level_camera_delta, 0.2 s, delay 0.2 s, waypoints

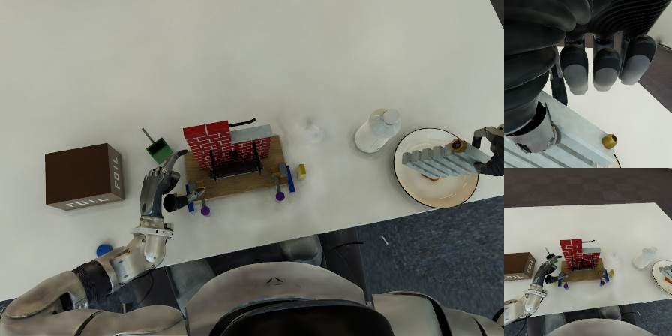R 398 552 183, -5 100 5, -10 5 -99, 23, tips -5 -73 136, -7 -109 136, 3 -76 82, 19 -75 79, 34 -83 75. L -120 626 170, 70 51 50, -35 -36 87, 71, tips -16 56 136, -17 142 129, 1 81 78, 15 83 79, 31 83 74. Camera 718, 0 96 28, 100 0 0

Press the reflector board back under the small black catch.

R501500500499501499485t500500500i500500500 L511512516495487501511t499496500i499505498
